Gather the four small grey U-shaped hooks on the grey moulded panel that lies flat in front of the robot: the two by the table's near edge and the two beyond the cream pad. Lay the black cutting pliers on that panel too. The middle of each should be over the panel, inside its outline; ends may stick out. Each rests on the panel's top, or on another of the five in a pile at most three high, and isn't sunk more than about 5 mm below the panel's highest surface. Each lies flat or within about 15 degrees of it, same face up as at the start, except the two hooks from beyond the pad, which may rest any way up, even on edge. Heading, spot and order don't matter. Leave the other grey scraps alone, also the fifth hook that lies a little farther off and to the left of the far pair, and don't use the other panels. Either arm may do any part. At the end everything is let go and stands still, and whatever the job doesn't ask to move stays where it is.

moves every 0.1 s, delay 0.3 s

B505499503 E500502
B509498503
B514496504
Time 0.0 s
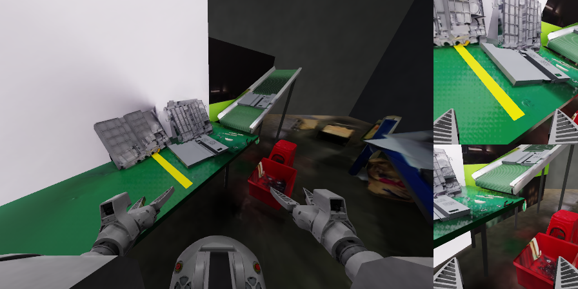C530 R573598334501536593600497500119e549559172 L438607332495537593594469517119e457560171 E500530

B518495505
B520494505
B521493504
B522493504
B522493504
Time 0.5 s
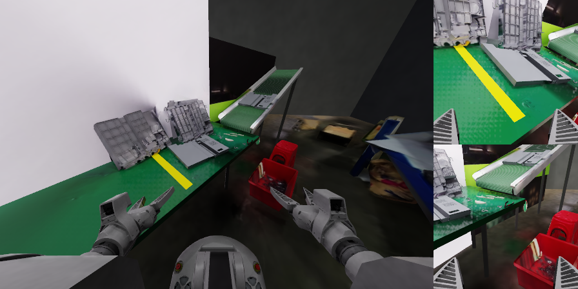C530 R573598335500536593600497501119e549559173 L438607333495537593594469517119e457560172 E500530

B522493505
B522493505
B521493505
B521493505
B521494504
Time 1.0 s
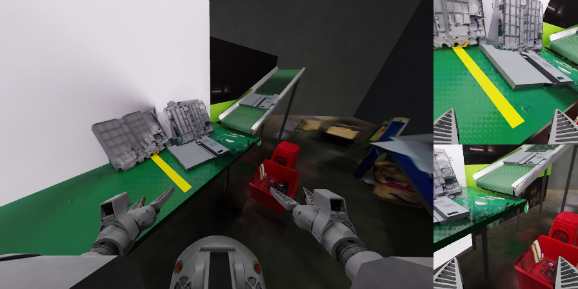C530 R578598337501536593600497500119e552559175 L442607337496537593594469516119e460560175 E500530

B521494504
B521494504
B521493505
B521493505
B522493505
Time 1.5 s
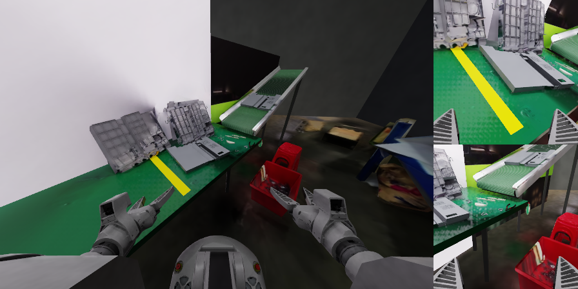C529 R573601339501536593600497500119e549562177 L437610337495537593594469517119e457563176 E500530

B522493505
B522493504
B522493504
B521493504
B521493505
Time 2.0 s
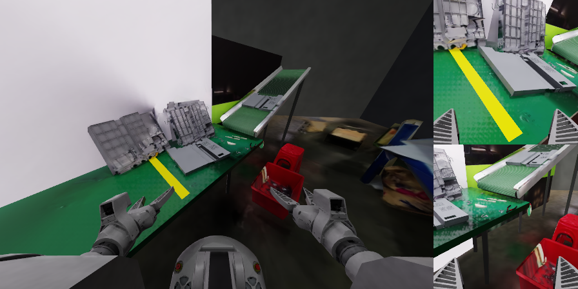C530 R572604337500536593600497501119e549565175 L437613335494537593593469518119e457566173 E500530

B521493505
B521493505
B521493504
B521493504
B522493504
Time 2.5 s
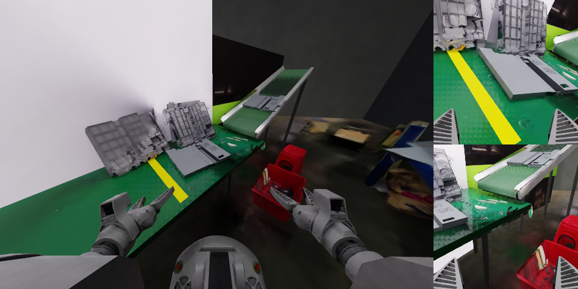C530 R575601337501536593600497500119e550563175 L439611336496537593594469517119e458564175 E500530

B522493505
B522493505
B522493505
B521493505
B521493504
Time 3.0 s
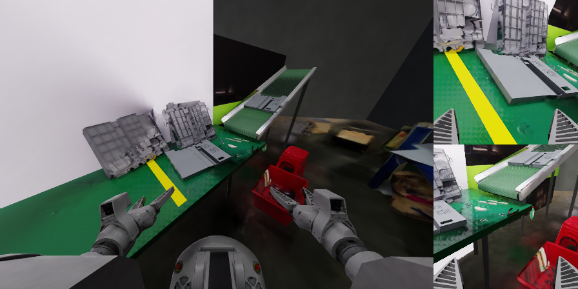C531 R579601337501536593600497500119e554562175 L443610335495537593594469517119e462563174 E500530

B521493504
B521493504
B521493505
B521493505
B521493505
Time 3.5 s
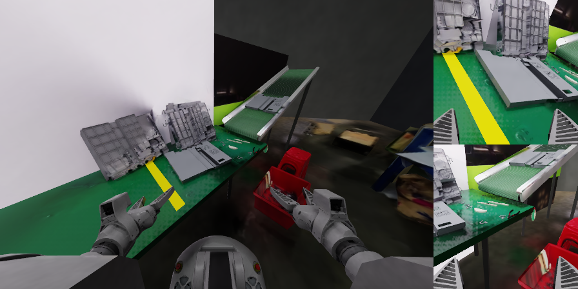C530 R575602339501536593600497500119e550563177 L440611338496537593594469516119e458564176 E500530

B522493504
B522493504
B522493505
B522493505
B521493505
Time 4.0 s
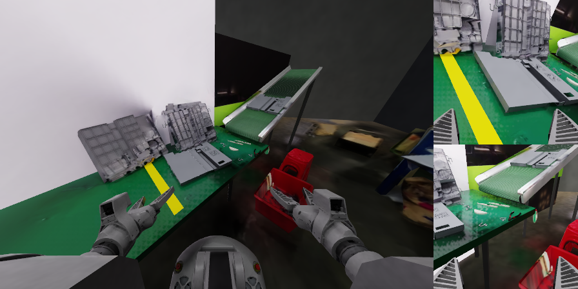C531 R575605338499536593600497502119e553566176 L439614335494537593593469519119e461567174 E500530

B521493504
B521493504
B521493504
B521493505
B521493505
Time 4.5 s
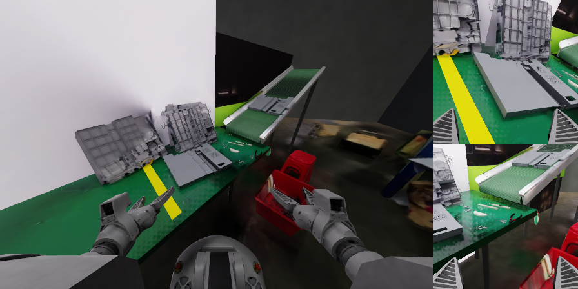C530 R575601337500536593600497501119e551562175 L439610335495537593594469517119e459563174 E500530

B521493505
B521493505
B521493504
B521493504
B522493504
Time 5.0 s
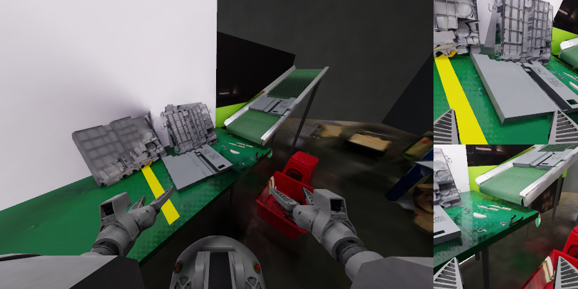C531 R572604333502536593600497500119e547566172 L437613333496537593594469516119e455566172 E500530

B522493505
B522493505
B521493505
B521493504
B521493504
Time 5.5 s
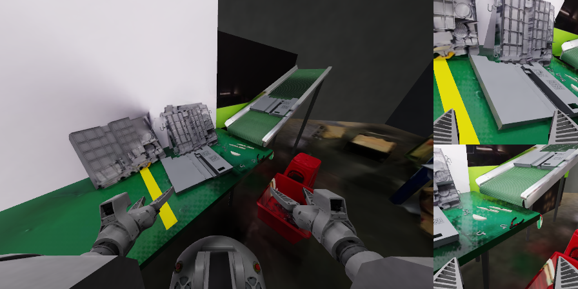C530 R577606335501536593600497500119e552567173 L442615333495537593594469517119e460568172 E500530

B521493505
B521493505
B521493505
B521493505
B521493504
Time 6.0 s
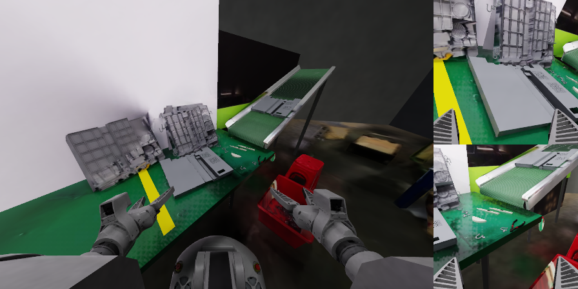C530 R574602338499536593600497502119e552564176 L439612335494537593593469518119e460565173 E500530

B521493504
B522493504
B522493504
B522493505
B521493505
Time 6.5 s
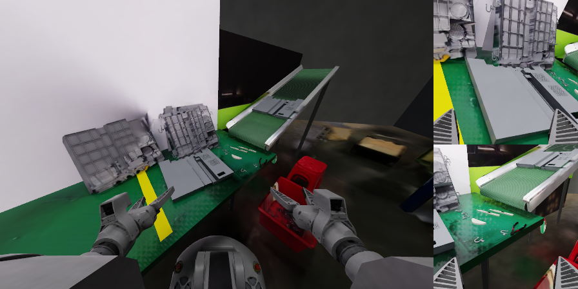C530 R573604340500536593600497501119e549566178 L437613338495537593593469517119e457566176 E500530

B521493505
B521493505
B521493504
B521493504
B521493504
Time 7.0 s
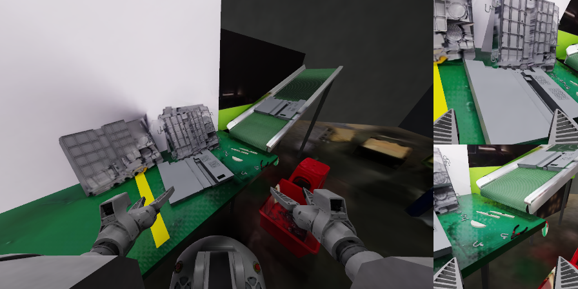C530 R575601339500536593600497502119e553562177 L440610336494537593593469518119e461563175 E500530

B521493504
B521493505
B521493505
B521493505
B521493505
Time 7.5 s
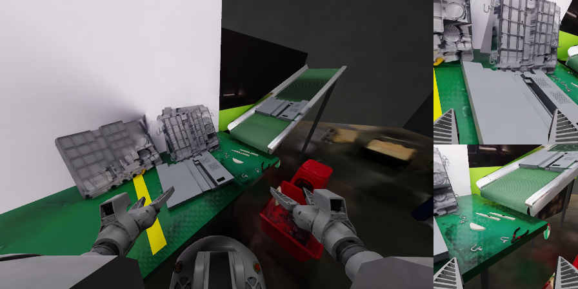C530 R577602341501536593600497500119e552563179 L442611340495537593594469517119e461564178 E500530

B521493504
B521493504
B522493505
B522493505
B522493505
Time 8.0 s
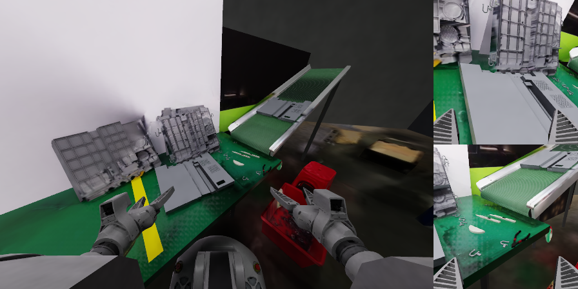C530 R571602340501536593600497500119e546563178 L436611339496537593594469517119e454564177 E500530

B521493504
B521493504
B521493504
B521493505
B521493505
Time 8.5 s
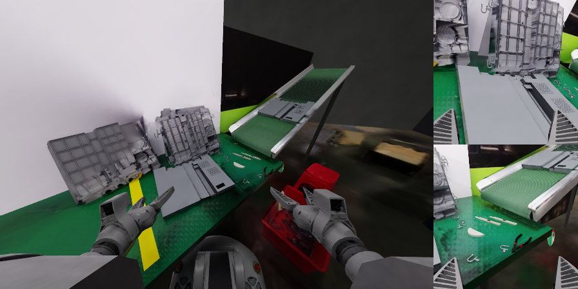C530 R575600335502536593600497499119e549562173 L440609335496537593594469516119e457562173 E500530

B521493505
B521493505
B521493504
B521493504
B521493504
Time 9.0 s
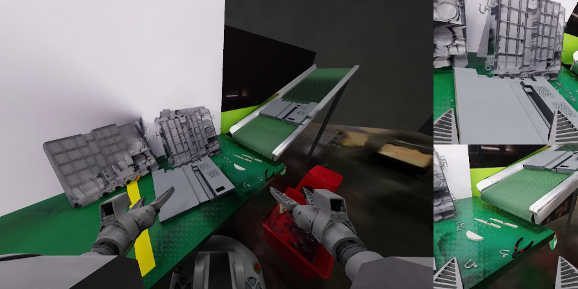C531 R576604338501536593600497500119e551566176 L440613337496537593594469516119e459566176 E500530

B521493505
B521493505
B521493505
B521492504
B521492504
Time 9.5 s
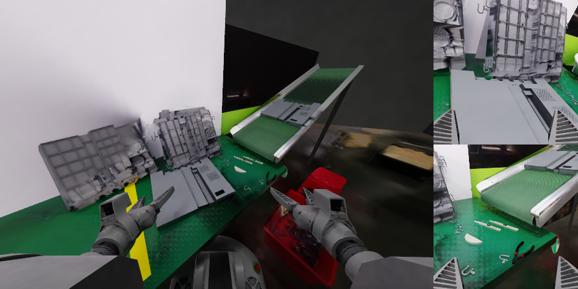C529 R576602338501536593600497500119e551564176 L440611336495537593594469517119e459564175 E500530

B521492504
B521493505
B521493505
B521493505
B521493505
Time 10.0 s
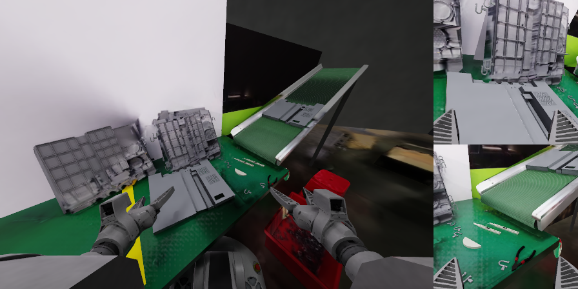C530 R574599337500536593600497501119e551561175 L439609334494537593593469518119e459562173 E500530

B521493504
B521493504
B521493504
B521493505
B521493505
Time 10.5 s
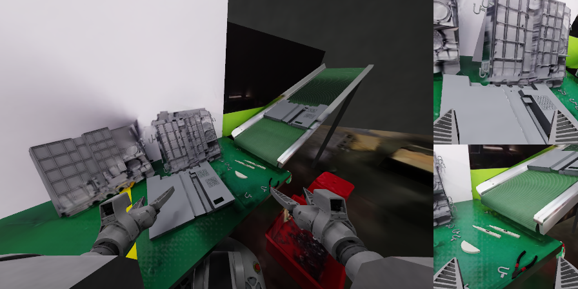C530 R575601337502536593600497499119e549562176 L440610337496537593594469516119e458563175 E500530

B521493505
B522493505
B521493504
B521493504
B521493504
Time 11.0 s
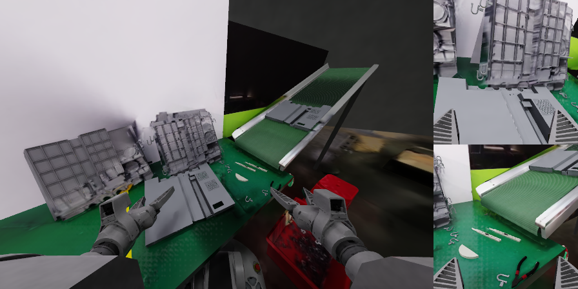C530 R573601337501536593600497500119e548562175 L438610336495537593594469517119e456563174 E500530

B521493505
B521493505
B521492505
B521492505
B521492504
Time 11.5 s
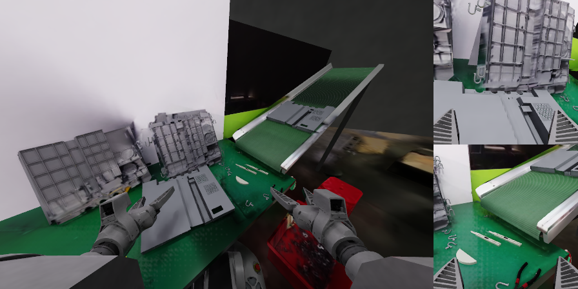C530 R575601339500536593600497501119e552563177 L439610336495537593593469518119e460563175 E500530

B521493504
B521493504
B521493505
B521493505
B521493505
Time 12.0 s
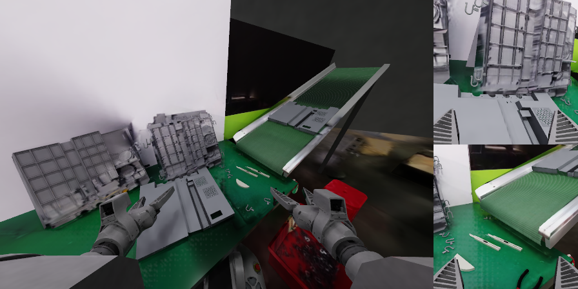C530 R574602339501536593600497500119e549564177 L438611338495537593594469517119e457564177 E500530

B521493504
B521493504
B521493504
B521493505
B521493505
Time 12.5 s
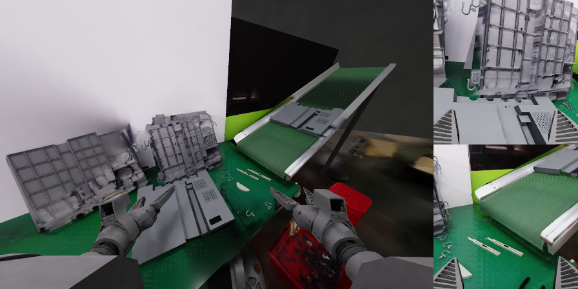C530 R572601340500536593600497501119e548563178 L437610338495537593594469517119e456563177 E500530

B521493505
B522493504
B517494503
B512496502
B507497501
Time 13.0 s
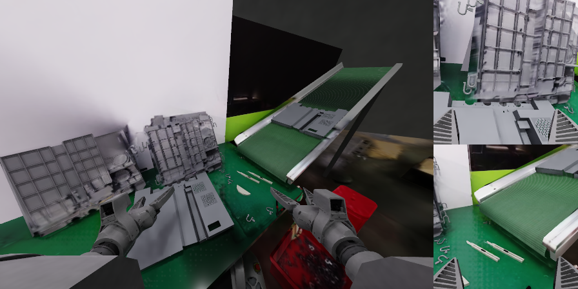C530 R573600337501536593600497500119e548562175 L438610337496537593594469517119e456563175 E500530

hold
hold
hold
hold
R501503501498497499460
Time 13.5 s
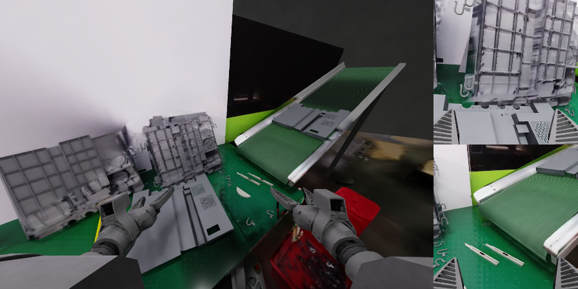C530 R573597339501536593600497500119e549559177 L437606337495537593594469517119e456559176 E500530

R502506502497494498460
R501510504496489497460
R500514504494486497465
R499517504492484496473
R498517504493484496493e553527522
R499517504493483496500e556520523
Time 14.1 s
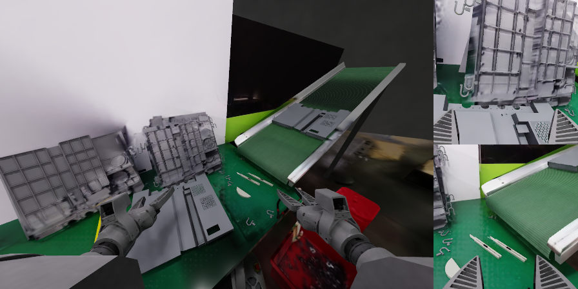C530 R574602339490543590599493514047e558566181 L437606337495537593594469517119e456559176 E500530

R499519503492483495500
R499518503492483495500
R499518503492483495500
R500518503493483495500
R500518503493483495500
